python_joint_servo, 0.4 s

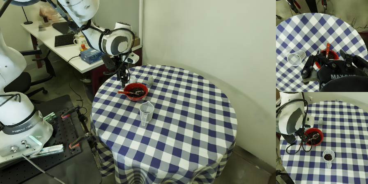R joints -40 25 47 -132 -26 139 35, 481 79 137, -14 1 -99, 13 99 -1, 80. Camera 194 -562 672, 41 64 -65, 84 -54 0
arm.servo_j([-0.693, 0.431, 0.815, -2.303, -0.452, 2.418, 0.618])
arm.gripper.move(0.080)

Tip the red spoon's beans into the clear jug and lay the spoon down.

arm.servo_j([-0.630, 0.528, 0.722, -2.307, -0.558, 2.496, 0.703])
arm.gripper.move(0.054)
